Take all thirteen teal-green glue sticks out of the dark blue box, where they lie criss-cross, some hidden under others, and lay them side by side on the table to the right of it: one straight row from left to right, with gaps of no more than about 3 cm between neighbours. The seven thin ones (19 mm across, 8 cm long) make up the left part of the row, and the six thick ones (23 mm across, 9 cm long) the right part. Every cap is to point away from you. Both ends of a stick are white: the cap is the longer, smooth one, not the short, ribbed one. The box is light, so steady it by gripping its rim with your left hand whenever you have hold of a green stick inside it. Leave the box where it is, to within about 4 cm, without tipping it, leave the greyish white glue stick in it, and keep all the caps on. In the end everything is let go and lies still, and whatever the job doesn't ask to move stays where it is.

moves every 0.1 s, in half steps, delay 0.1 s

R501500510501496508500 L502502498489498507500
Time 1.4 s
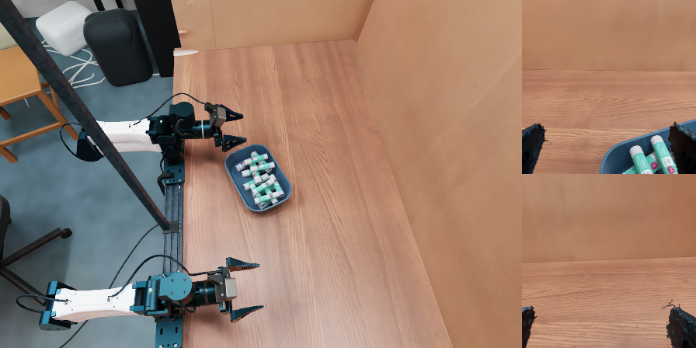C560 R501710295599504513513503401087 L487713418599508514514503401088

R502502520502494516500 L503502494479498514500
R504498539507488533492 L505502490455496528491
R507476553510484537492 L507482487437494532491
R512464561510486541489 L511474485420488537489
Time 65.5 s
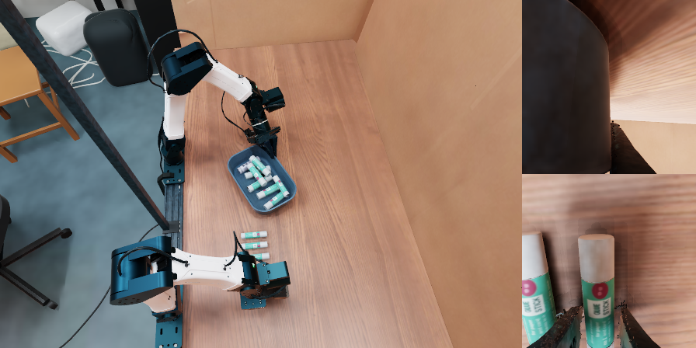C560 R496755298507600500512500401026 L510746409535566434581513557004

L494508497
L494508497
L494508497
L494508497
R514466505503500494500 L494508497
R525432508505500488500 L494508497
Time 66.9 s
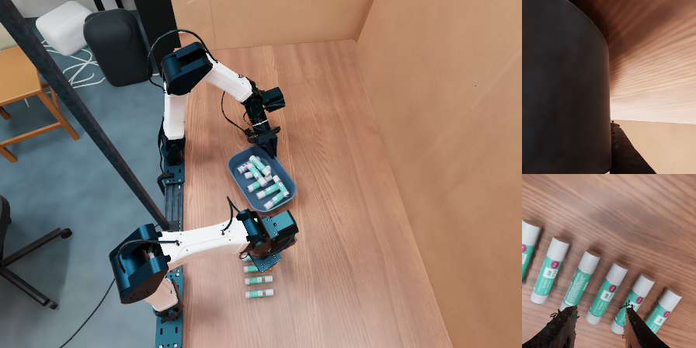C560 R503736323510599507561500421029 L510746409535566434581513557004

R539460654507386487500 L494508497
R537466656509384487500 L494508497
R535476658511382489500 L494508497
R533484658511380491500 L494508497
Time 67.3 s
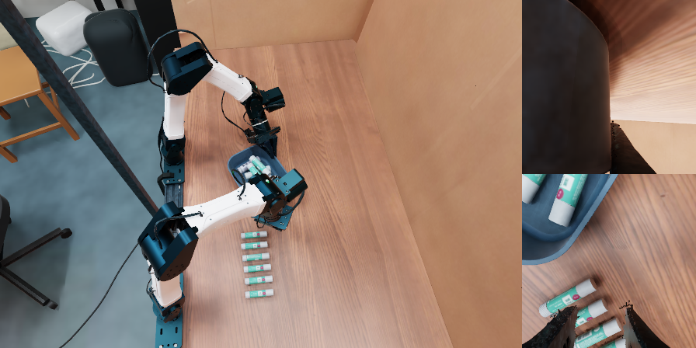C560 R511732349508598516595498468029 L510746409535566434581513557004

R529492656511380493500 L494508497
R529498654513380493500 L494508497
R521522621513404495500 L494508497
R512546588512430497500 L494508497
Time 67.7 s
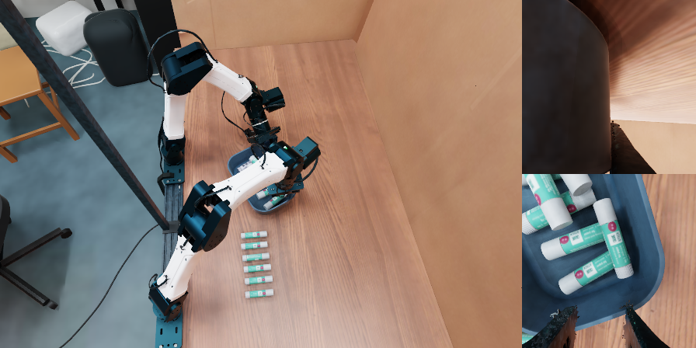C560 R518733374497598522596497526029 L510746409535566434581513557004

R500548546506458499500 L494508497
R496540526504478498500 L494508497
R496516518504488498500 L494508497
R493506507502494502500 L494508497
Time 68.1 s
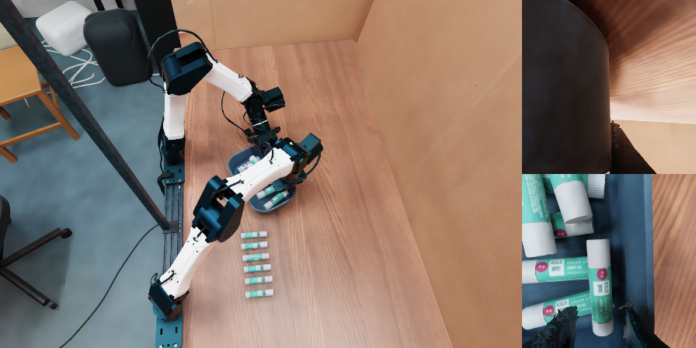C560 R519741382493597523588495547029 L510746409535566434581513557004

R492506503 L494508497
R492506503 L494508497
R494506503 L494508497
R494506503 L494508497
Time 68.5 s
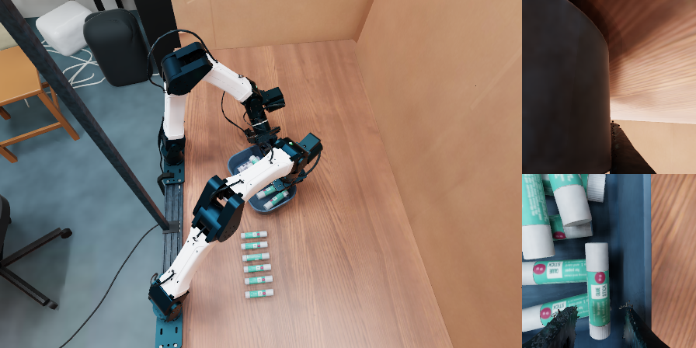C560 R519741383493597524587494548029 L510746409535566434581513557004

R494506503 L494508497
R494506503 L494508497
R494504503 L494508497
R494504503 L494508497
R494504503 L494508497
R494504503 L494508497
R494504503 L494508497
R489518505498498502500 L494508497
R485532505494496501500 L494508497
R485546505492496501500 L494508497
R488554503492498501500 L494508497
R492550499494500501500 L494508497
R492542495494502503500 L494508497
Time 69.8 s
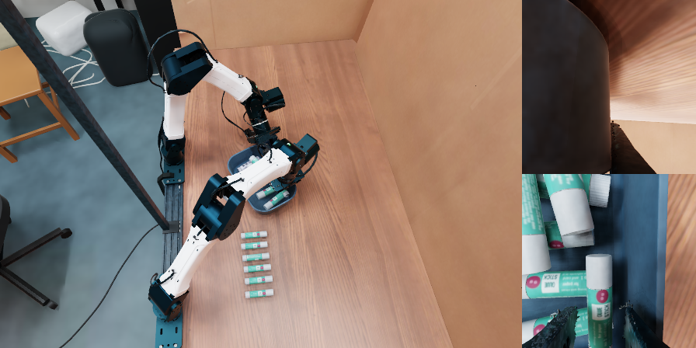C560 R518746384493597523586494550029 L510746409535566434581513557004

R494528495496502502495 L494508497
R496520496496502502495 L494508497
R494516495496502502490 L494508497
R496512496496502502490 L494508497
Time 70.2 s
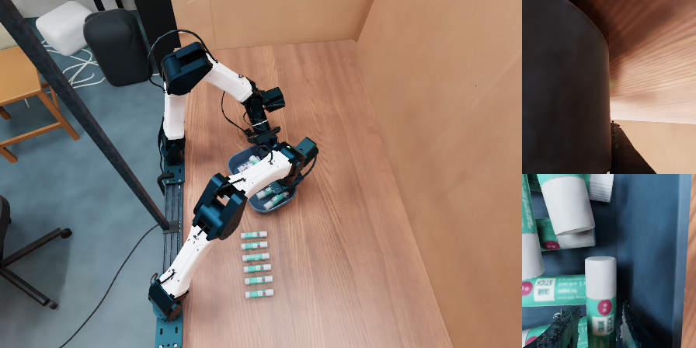C560 R518749384493597523586495550023 L510746409535566434581513557004

R494512495496502502490 L494508497
R496512496496502502491 L494508497
R496512496496502502495 L494508497
R496512496496502502495 L494508497
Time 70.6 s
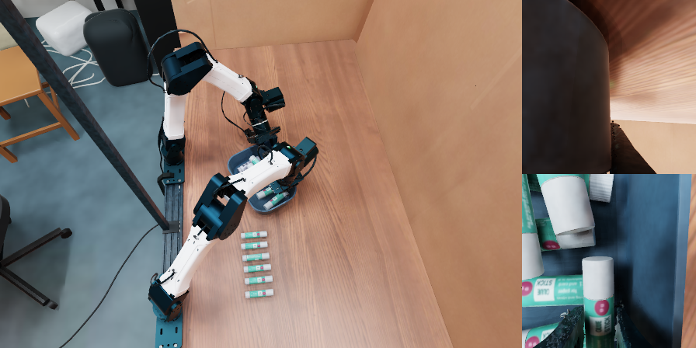C560 R518749384493597523586495550018 L510746409535566434581513557004

R500480502498502498495 L494508497
R505450507502502496505 L494508497
R507426509 L494508497
R511410513507502493500 L494508497
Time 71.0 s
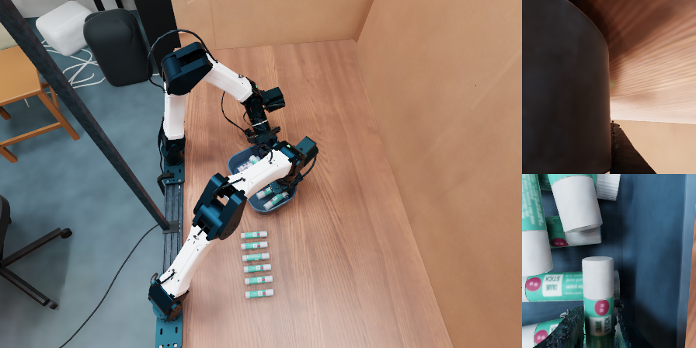C560 R517746383492597521586496550018 L510746409535566434581513557004

R504408476505520494500 L494508497
R498408438502540496500 L494508497
R489422384500570498500 L494508497
R492430355503594494500 L494508497
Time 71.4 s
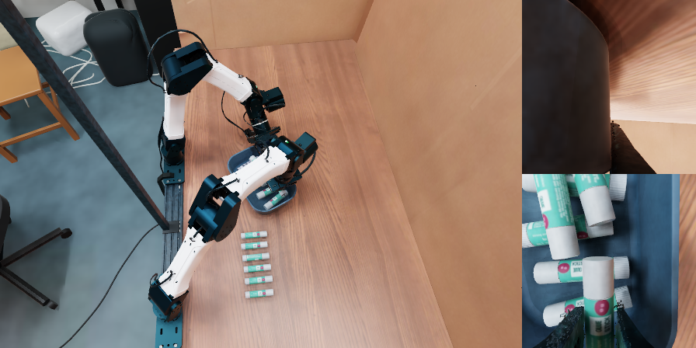C560 R514739378492598520590499543018 L510746409535566434581513557004

R492448332502610496500 L494508497
R487464326500616500500 L494508497
R482480330500618502500 L494508497
R484488332500618502500 L494508497
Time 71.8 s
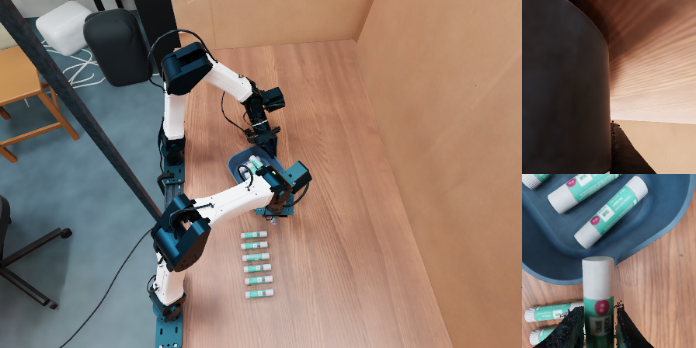C560 R511733351503598520600498492018 L510746409535566434581513557004

R486496334502618500500 L494508497
R486504334502616500500 L494508497
R484510334502614500500 L494508497
R484514336502612498500 L494508497
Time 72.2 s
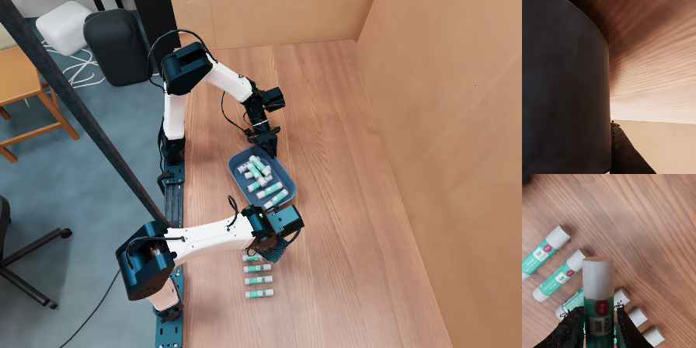C560 R506736323511598514578500438018 L510746409535566434581513557004

R481514337502610498500 L494508497
R481514337500608498500 L494508497
R483542380500586500500 L494508497
R485570422498562502500 L494508497
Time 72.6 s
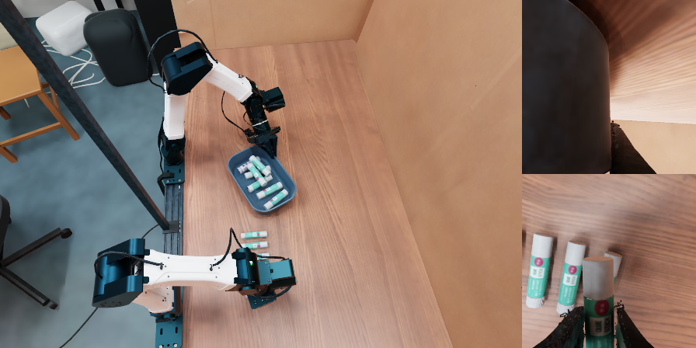C560 R502740296515599507531502405018 L510746409535566434581513557004

R485568468500534504500 L494508497
R487558491499518506500 L494508497
R496538498498508502500 L494508497
R500528496 L494508497
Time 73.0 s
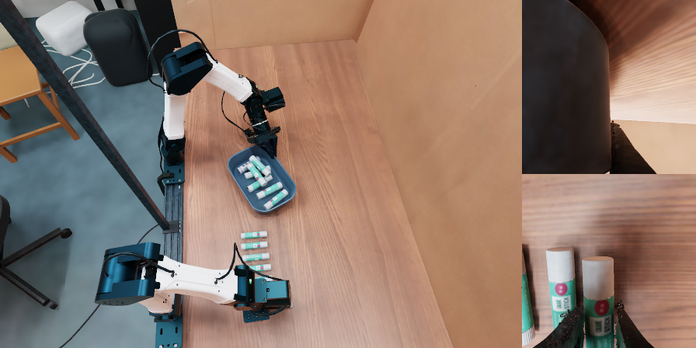C560 R500751291515599504514502401018 L510746409535566434581513557004

R499516494 L494508497
R499506494 L494508497
R499500494 L494508497
R501500494 L494508497
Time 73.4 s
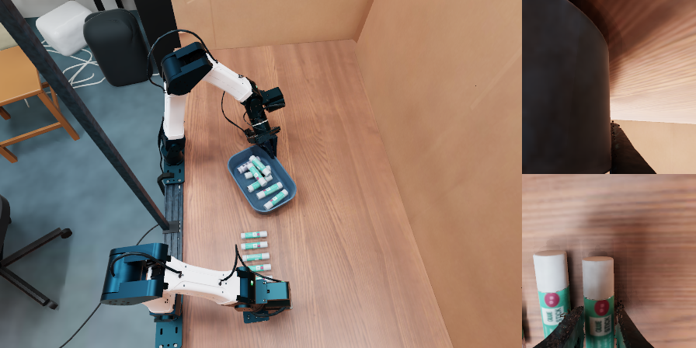C560 R500754291514599504513502401018 L510746409535566434581513557004

R501500494 L494508497
R501500494 L494508497
R501500494 L494508497
R501500494 L494508497
R500500496 L494508497
L494508497
L494508497
L494508497
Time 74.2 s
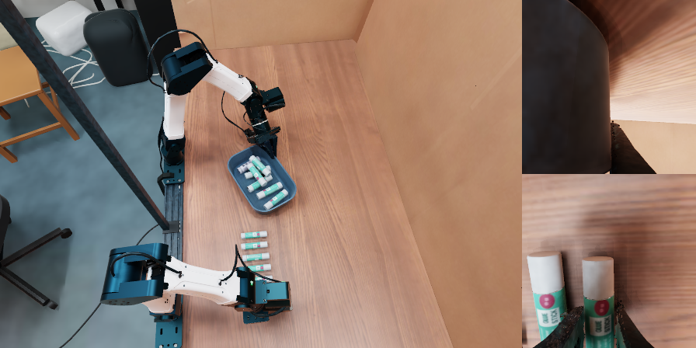C560 R500754290514599503512501401018 L510746409535566434581513557004

L494508497
R500500500 L494508497
R500502500 L494508497
R500502500498500498514 L494508497
R500500500498498498508 L494508497
L494508497
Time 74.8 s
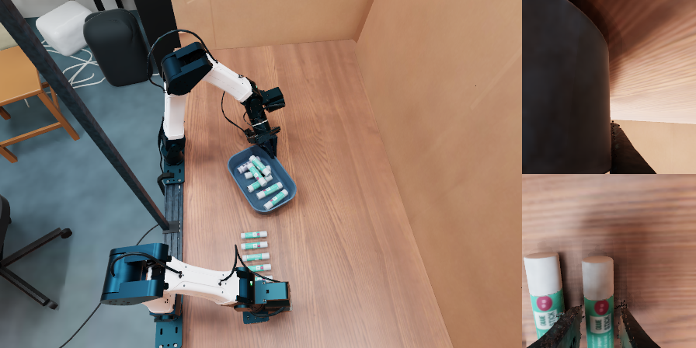C560 R500755290515599502512501401026 L510746409535566434581513557004

L494508497
L494508497
L494508497
L494508497
R514464501501498492500 L494508497
R526430500499498486500 L494508497
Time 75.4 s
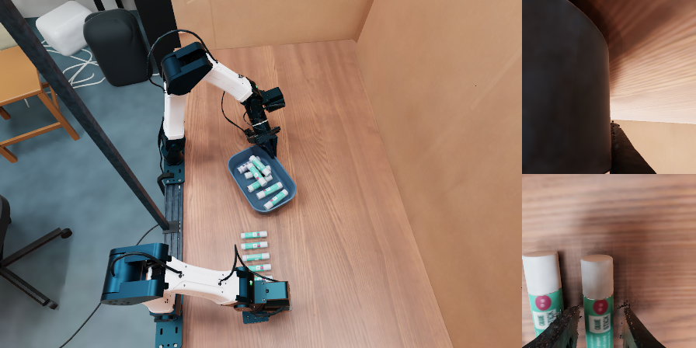C560 R499755290515599502512500401026 L510746409535566434581513557004

R528402503499500486500 L494508497
R531388507500502484500 L494508497
R521412558502518496500 L494508497
R512438608503534506500 L494508497
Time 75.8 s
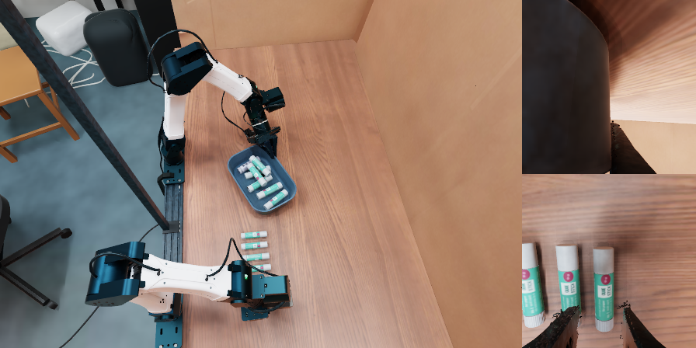C560 R500744291516599502512500401026 L510746409535566434581513557004

R510456646507552513500 L494508497
R509466656509568515500 L494508497
R509466662511578513500 L494508497
R508464666511580511500 L494508497
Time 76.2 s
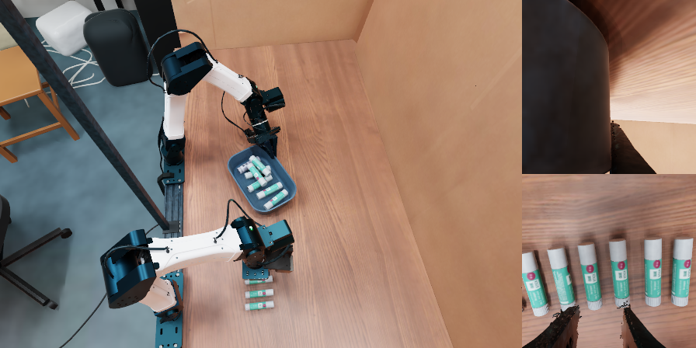C560 R499735316508600501499501400026 L510746409535566434581513557004

R506468667513582513500 L494508497
R504472671515582513500 L494508497
R500482667517578516500 L494508497
R496488664517576516500 L494508497
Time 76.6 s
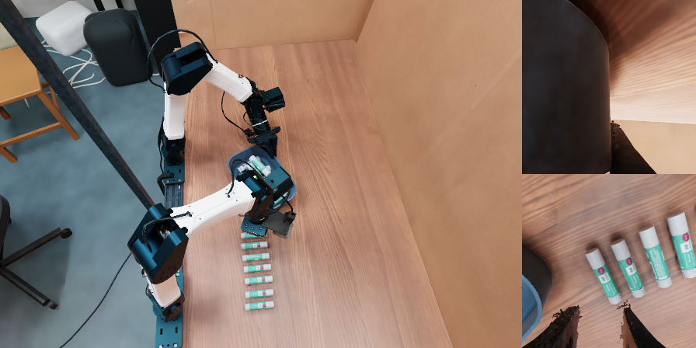C560 R499731345503600503468504405026 L510746409535566434581513557004

R494492664518574518500 L494508497
R494496670518572518500 L494508497
R492504666518570520500 L494508497
R489514662516570522500 L494508497
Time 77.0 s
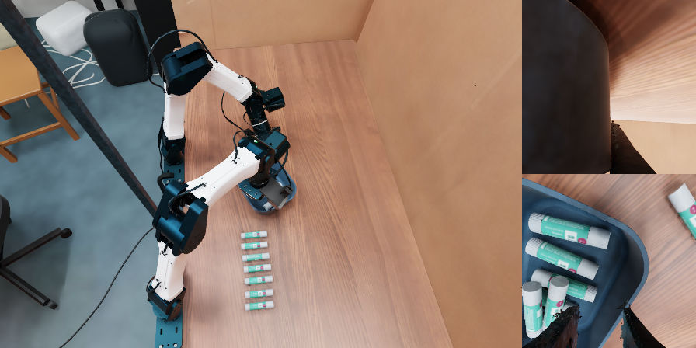C560 R498730373499599511440509421026 L510746409535566434581513557004

R489540615508556519500 L494508497
R491562577504544517500 L494508497
R495564536501528512500 L494508497
R502552522501518508500 L494508497
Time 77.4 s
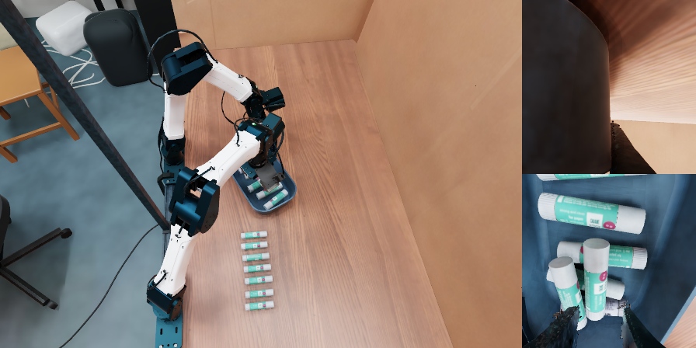C560 R496736391496599516422507438026 L510746409535566434581513557004

R497534508499510506500 L494508497
R494530499495506506500 L494508497
R494528495495504508500 L494508497
R494524497495502506500 L494508497
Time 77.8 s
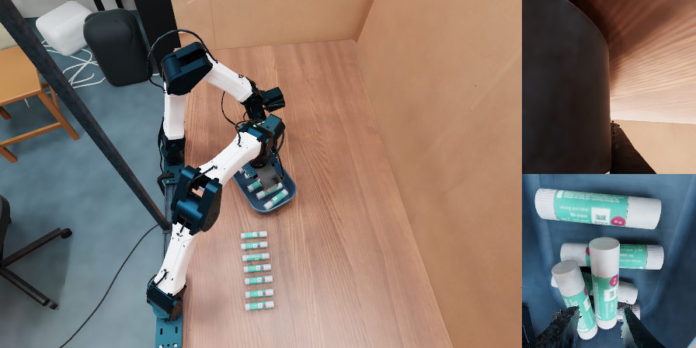C560 R497739393497598518419508442026 L510746409535566434581513557004

R494524497495502506500 L494508497
R494524497495502506500 L494508497
R496524498495502506500 L494508497
R496524498495502506500 L494508497
R494522499495502506500 L494508497
R494522499495502506500 L494508497
R496522500495502506500 L494508497
R496522500495502506500 L494508497
R496522500497502506500 L494508497
R496522500497502506500 L494508497
R496522498495500506500 L494508497
R496520498495500506500 L494508497
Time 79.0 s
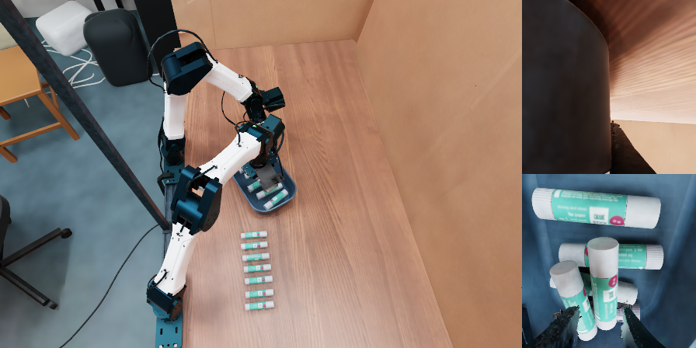C560 R497739393497598518419508443026 L510746409535566434581513557004

R496520498495500506500 L494508497
R496520498495500506500 L494508497
R496520498495500506500 L494508497
R496520498497502506500 L494508497
R496520500497500506500 L494508497
R496518498495500506500 L494508497
R496516498 L494508497
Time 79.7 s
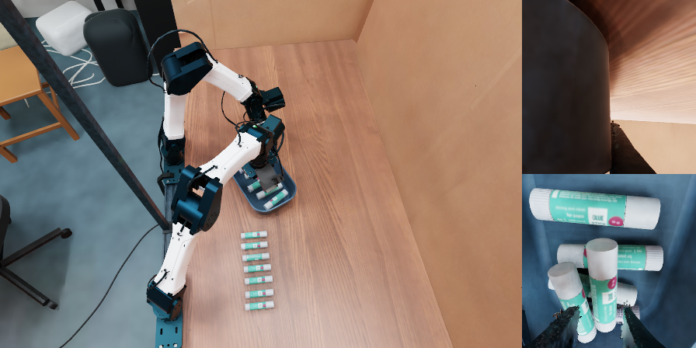C560 R497740393496598518419507442026 L510746409535566434581513557004

R498514500 L494508497
R500510500 L494508497
R500506502 L494508497
R500506502 L494508497
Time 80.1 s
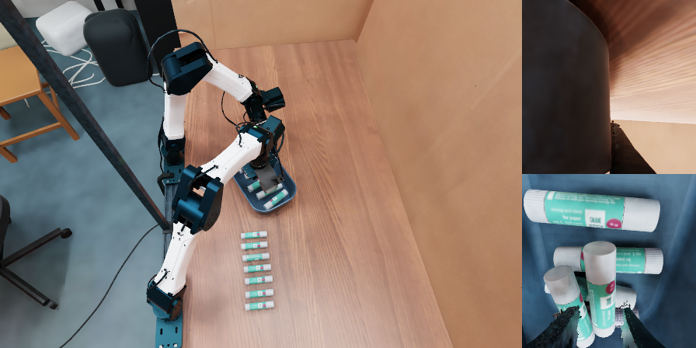C560 R497741393496599517418506442026 L510746409535566434581513557004

R500506502 L494508497
R500506502 L494508497
R500506502 L494508497
R500506502 L494508497
R500506502 L494508497
R500506502 L494508497
R500506502 L494508497
R500504502 L494508497
L494508497
R504496504 L494508497
R504494504 L494508497
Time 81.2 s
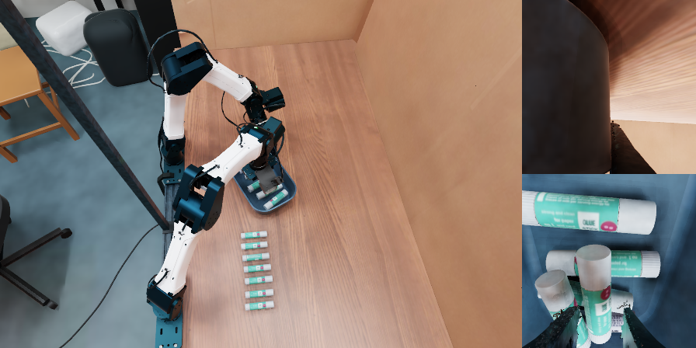C560 R496742393494599516418504442026 L510746409535566434581513557004

R502498502 L494508497
L494508497
L494508497
R500518500 L494508497
R498534502 L494508497
R496548500 L494508497
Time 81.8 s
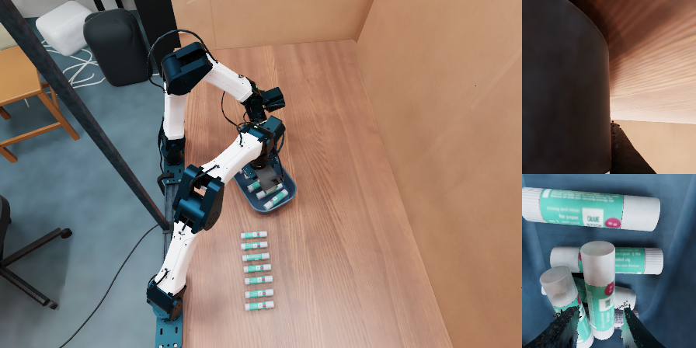C560 R497742394495598517418506442026 L510746409535566434581513557004

R491558491495500506500 L494508497
R489552491493500505500 L494508497
R489542491496500504500 L494508497
R491528491496500502495 L494508497
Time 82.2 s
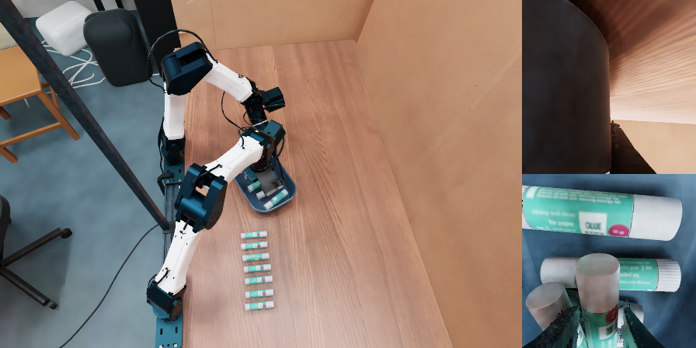C560 R497748394494598517418506442026 L510746409535566434581513557004

R491520491496500502495 L494508497
R493514491496500502490 L494508497
R493514491496500502490 L494508497
R493514491496500502495 L494508497
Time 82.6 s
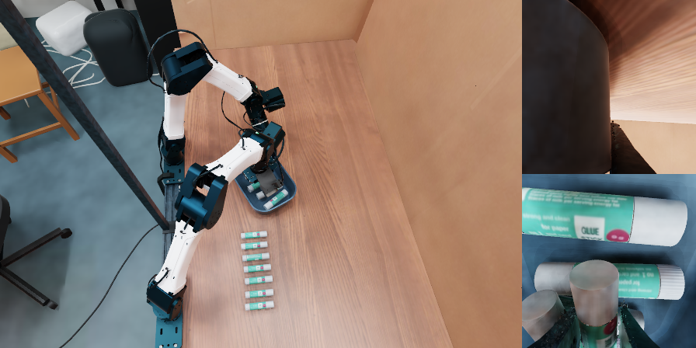C560 R497749394494598517418505442022 L510746409535566434581513557004

R493514491496500502495 L494508497
R496480500500500500495 L494508497
R499446506504500496505 L494508497
R503416508507500495500 L494508497
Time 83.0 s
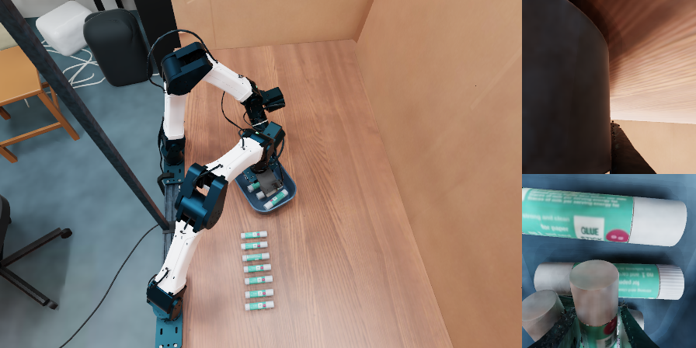C560 R496749394494598516418504442022 L510746409535566434581513557004

R508392517513500493500 L494508497
R513392473511490493500 L494508497
R511402425508480497500 L494508497
R514418377507464495500 L494508497
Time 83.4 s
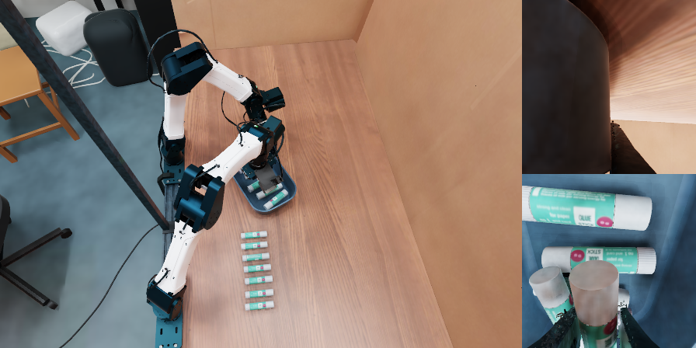C560 R495741391492599514420502440022 L510746409535566434581513557004

R525432348511456493500 L494508497
R524450334509448493500 L494508497
R516462333509442495500 L494508497
R512472334507438495500 L494508497
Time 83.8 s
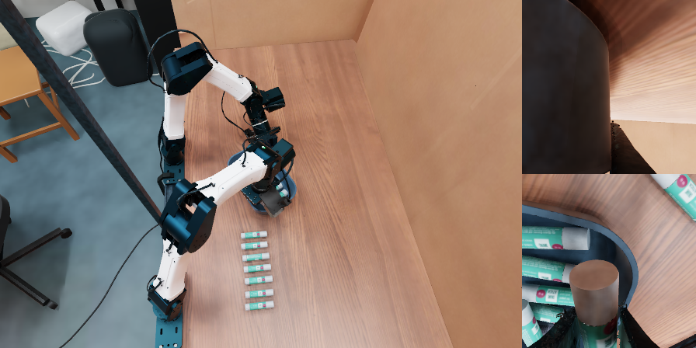C560 R497734365487599511431499428022 L510746409535566434581513557004

R512476334507436493500 L494508497
R510482334507434493500 L494508497
R510488334507432493500 L494508497
R512498334505432490500 L494508497
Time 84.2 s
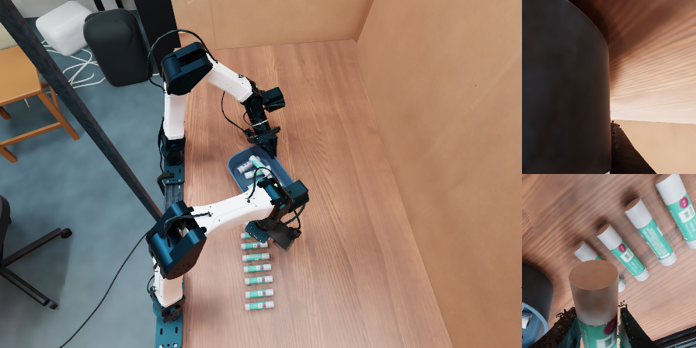C560 R499734337482598509451499413022 L510746409535566434581513557004

R516504333503430488500 L494508497
R514508329499430488500 L494508497
R515508327499430488500 L494508497
R511516326499430494500 L494508497
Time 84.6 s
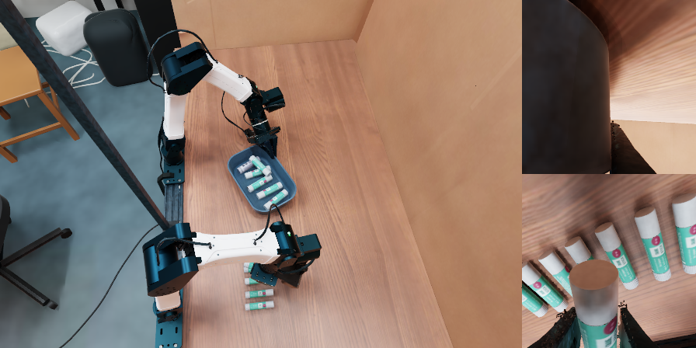C560 R501737309479598506474501403022 L510746409535566434581513557004

R509524326496428496500 L494508497
R505546368496438496500 L494508497
R497568409496448500500 L494508497
R488566459498464504500 L494508497
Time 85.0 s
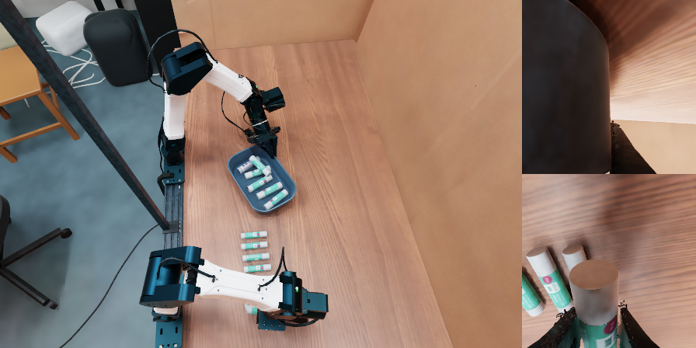C560 R504743284482598502499502400022 L510746409535566434581513557004

R487554489500478504500 L494508497
R494534497498488500500 L494508497
R498524500498492500500 L494508497
R498512498 L494508497
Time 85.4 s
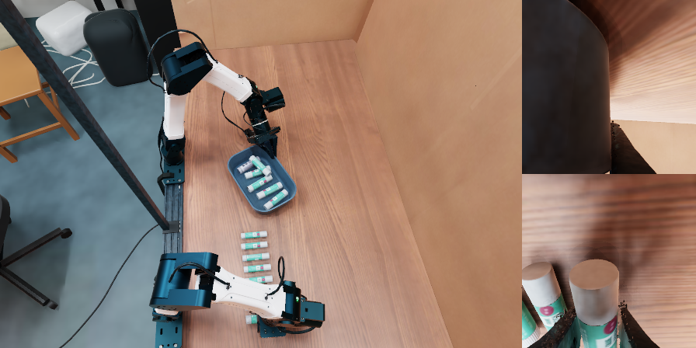C560 R503753282480598500510502400022 L510746409535566434581513557004

R498506498 L494508497
L494508497
L494508497
L494508497
R496500498 L494508497
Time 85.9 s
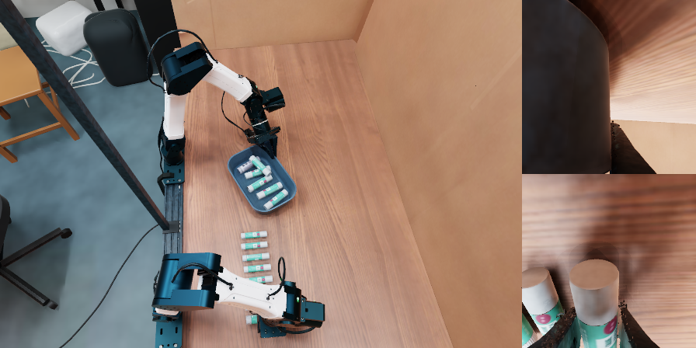C560 R503754282480598500510502401022 L510746409535566434581513557004

L494508497
L494508497
L494508497
R502496498 L494508497
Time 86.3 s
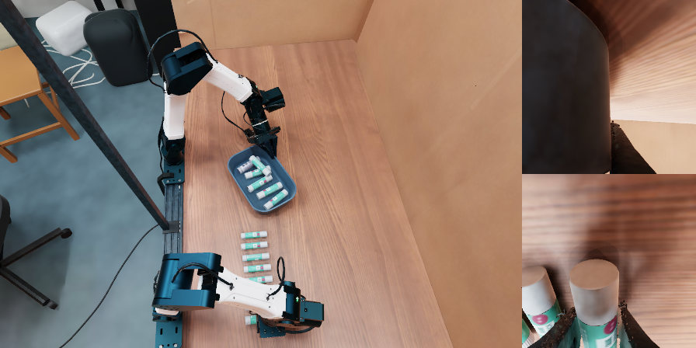C560 R502754281479598499512501401022 L510746409535566434581513557004

R502496498 L494508497
R502496498 L494508497
R502496500 L494508497
R502500500 L494508497
R502504500 L494508497
R502504500500500498514 L494508497
R500502500500500498508 L494508497
L494508497
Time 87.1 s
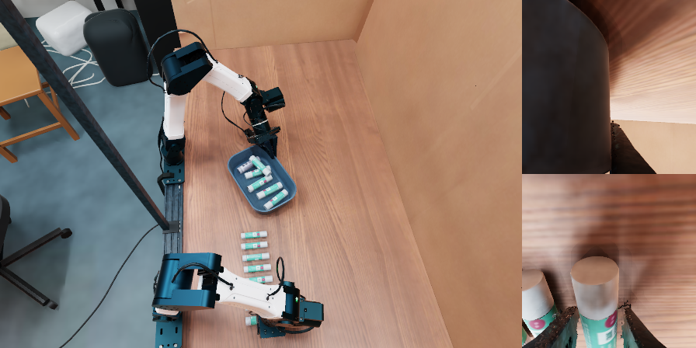C560 R502755281480598499512501401030 L510746409535566434581513557004

L494508497
L494508497
L494508497
L494508497
R514468497499502494500 L494508497
R526440497499502488500 L494508497
R528412499499502486500 L494508497
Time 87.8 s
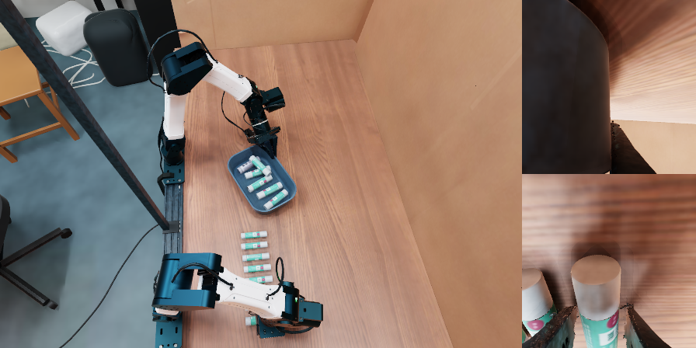C560 R502755281480598499512501401030 L510746409535566434581513557004

R532396501500502484500 L494508497
R521408548503512488500 L494508497
R517426598507524493500 L494508497
R511452642512536501500 L494508497
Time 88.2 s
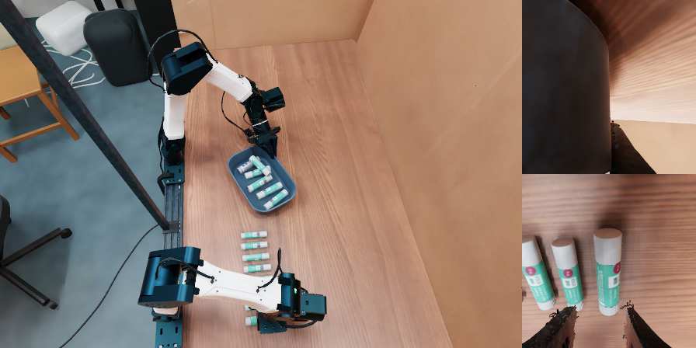C560 R503741285482598498512500401030 L510746409535566434581513557004

R509468662516548506500 L494508497
R506470671518556506500 L494508497
R501474675519560510500 L494508497
R501472677519562510500 L494508497
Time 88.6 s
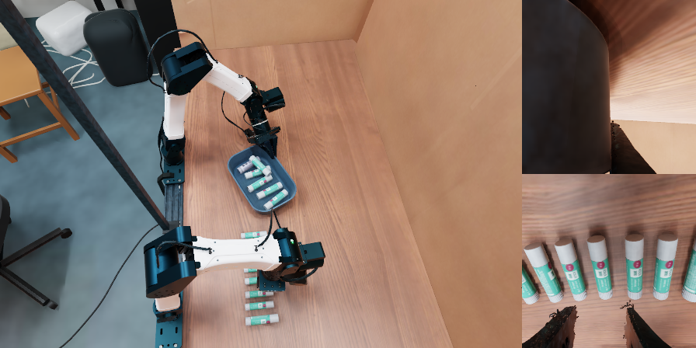C560 R503736310482598506499506400030 L510746409535566434581513557004

R503470679521564510500 L494508497
R501472679521562510500 L494508497
R501474679521562512500 L494508497
R499480673519560514500 L494508497
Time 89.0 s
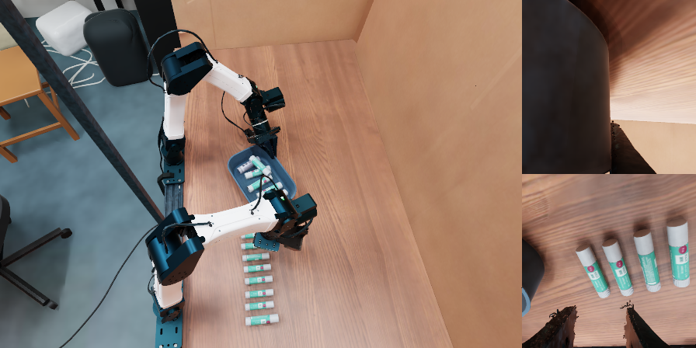C560 R502732339483597518477514404030 L510746409535566434581513557004

R498486667519558514500 L494508497
R497490658517556514500 L494508497
R497492652515554513500 L494508497
R498494642513550513500 L494508497
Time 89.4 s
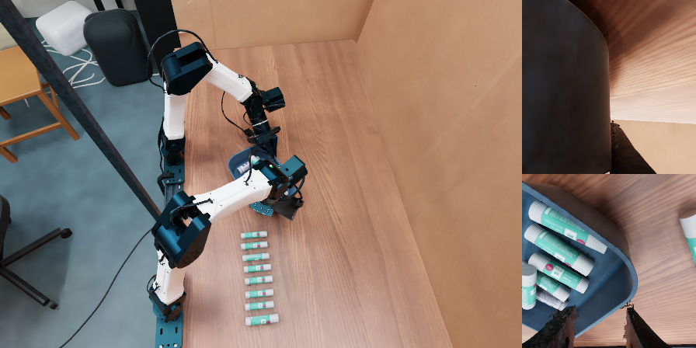C560 R501731366488594531457523413030 L510746409535566434581513557004

R501496637513548511500 L494508497
R498502626511546511500 L494508497
R496506620507544511500 L494508497
R497526592503536510500 L494508497
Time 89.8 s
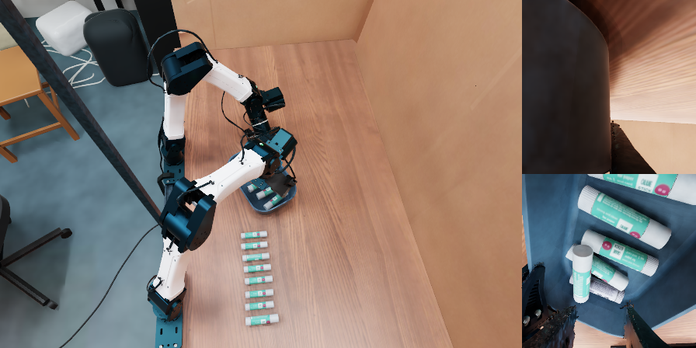C560 R500731389492592539441527424030 L510746409535566434581513557004

R501542570501530508500 L494508497
R506546539497522506500 L494508497
R510542523498516504500 L494508497
R510532517500510502500 L494508497
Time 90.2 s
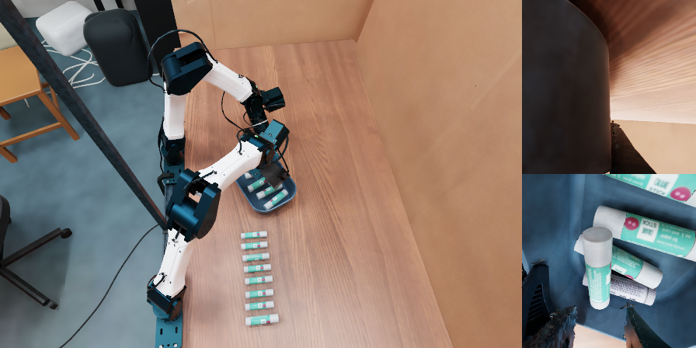C560 R498737399493591541432526432030 L510746409535566434581513557004

R509532513500508502500 L494508497
R503532506496506502500 L494508497
R500530500494504503500 L494508497
R498526498494504503500 L494508497
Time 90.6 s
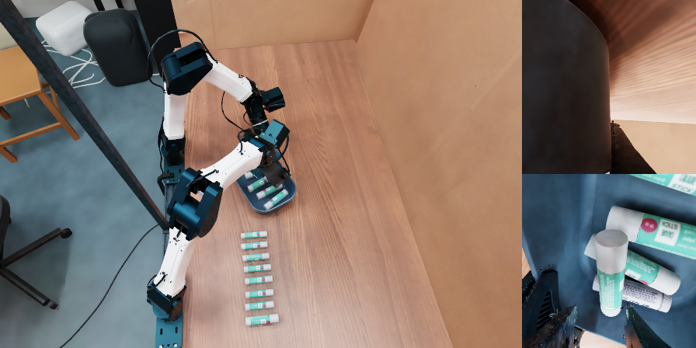C560 R499738401495590543430528434030 L510746409535566434581513557004

R500524498496504504500 L494508497
R500524498496504504500 L494508497
R500524496494504503500 L494508497
R500524496494504503500 L494508497
